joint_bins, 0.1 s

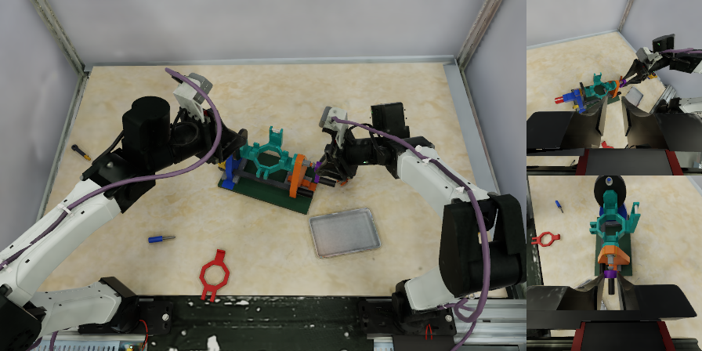R joints 11 85 53 -19 -50 -40, 315 -131 130, 25 83 -50, 94 -33 -8, 24. L joints -34 66 60 -11 14 -17, 290 48 291, 63 -72 -29, -62 -69 36, 29. Camera -167 -35 953, 49 4 -87, 1 -100 -4

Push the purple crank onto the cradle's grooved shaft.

129 129 128 129 129 129 0 128 128 128 128 128 128 87
